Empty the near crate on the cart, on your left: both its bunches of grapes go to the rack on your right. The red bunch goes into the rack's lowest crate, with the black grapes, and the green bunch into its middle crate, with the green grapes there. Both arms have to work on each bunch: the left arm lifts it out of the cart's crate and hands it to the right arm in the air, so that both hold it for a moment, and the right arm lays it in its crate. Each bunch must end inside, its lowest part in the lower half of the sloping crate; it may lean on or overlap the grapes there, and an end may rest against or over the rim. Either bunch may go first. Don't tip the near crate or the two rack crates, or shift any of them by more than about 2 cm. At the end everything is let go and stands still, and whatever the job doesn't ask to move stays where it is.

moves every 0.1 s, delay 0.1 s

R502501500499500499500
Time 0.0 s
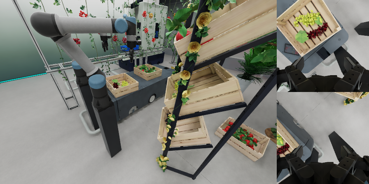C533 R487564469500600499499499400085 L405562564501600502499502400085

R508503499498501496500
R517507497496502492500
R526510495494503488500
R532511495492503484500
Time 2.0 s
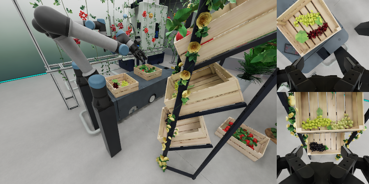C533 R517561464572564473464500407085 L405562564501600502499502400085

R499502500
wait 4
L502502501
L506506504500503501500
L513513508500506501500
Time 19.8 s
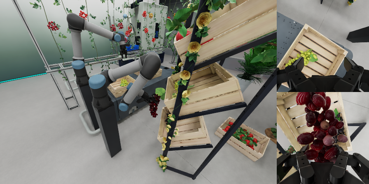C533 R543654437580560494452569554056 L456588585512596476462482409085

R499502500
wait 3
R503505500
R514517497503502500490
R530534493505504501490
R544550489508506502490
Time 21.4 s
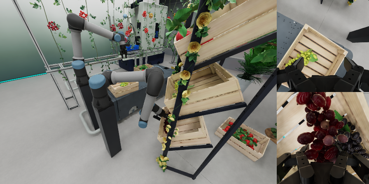C533 R586699424575566496462549578056 L456588585512596476462482409085

R510511496
R502504498
hold
hold
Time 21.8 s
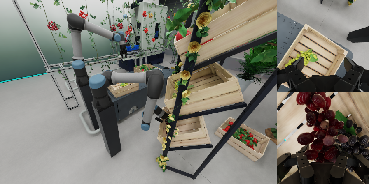C533 R590704422575566495464547581056 L456588585512596476462482409085

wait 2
R501501500
R501502500
R501503500
R501503500
R501503500
R501503500
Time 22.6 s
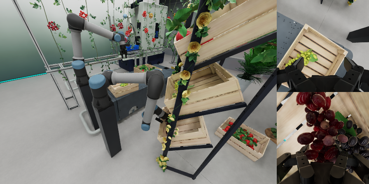C533 R590705422575567495464547581056 L456588585512596476462482409085

R501503500
R501503500
R501503500
R500503500
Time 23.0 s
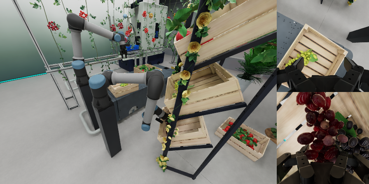C533 R591705421575566495464547581056 L456588585512596476462482409085

R500500500
R500500500
hold
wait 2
R500500500500500500528
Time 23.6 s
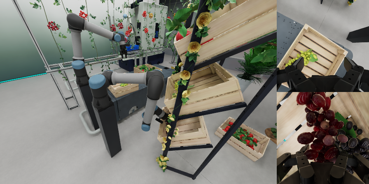C533 R591706421574567495464547581056 L456588585512596476462482409085

R500499500500500500528
R500499500500500500528
R500499500500500500522
R501499500500500500509
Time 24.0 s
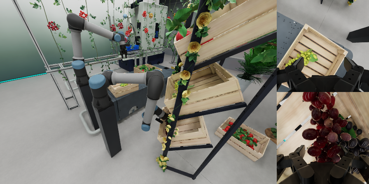C533 R591706422574567495464546581080 L456588585512596476462482409085

hold
R491491500
R482482501
R469471503
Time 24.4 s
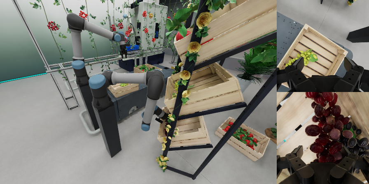C533 R589704422574567495463546581084 L456588585512596476462482409085

R464465504499499499500
R460459507497497498500
R460456509494496498500
R461455513492495498500
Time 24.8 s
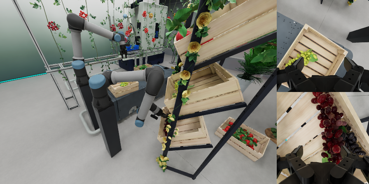C533 R576692424575566495462549579084 L456588585512596476462482409085

R461455515491494498500
R462455517491492498500
R461454517491492498500
R461454517490493498500
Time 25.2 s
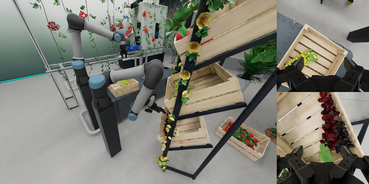C533 R561676429577564494457557570084 L456588585512596476462482409085

R461455517490493497500
R461455517490493497500
R461455517490492497500
R476471512494495499500
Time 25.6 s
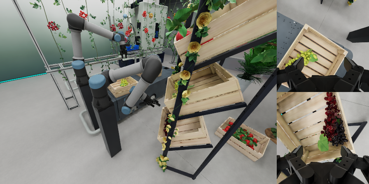C533 R547660435579561494453567558084 L456588585512596476462482409085

R490487505497498499500
hold
hold
hold
